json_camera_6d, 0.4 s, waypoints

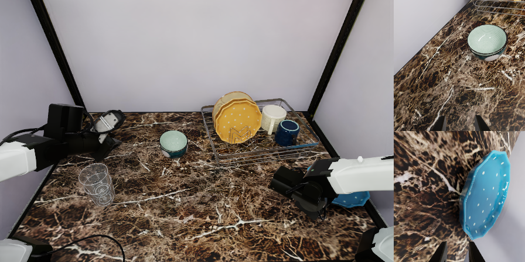R 376 207 681, 54 23 81, 56 -82 -14, 24. L -259 29 696, 36 -3 93, 70 67 -25, 31. Camera 667, 0 -76 -65
{"right": {"position": [0.376, 0.207, 0.681], "rotation": [-0.634, -0.524, 0.568, 0.556, -0.820, -0.136], "gripper": 0.024}, "left": {"position": [-0.259, 0.029, 0.696], "rotation": [0.621, -0.737, -0.266, 0.696, 0.675, -0.246], "gripper": 0.031}}

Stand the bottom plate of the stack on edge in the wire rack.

{"right": {"position": [0.424, 0.216, 0.733], "rotation": [-0.622, -0.506, 0.598, 0.546, -0.827, -0.132], "gripper": 0.024}, "left": {"position": [-0.259, 0.029, 0.697], "rotation": [0.622, -0.737, -0.265, 0.695, 0.676, -0.247], "gripper": 0.032}}
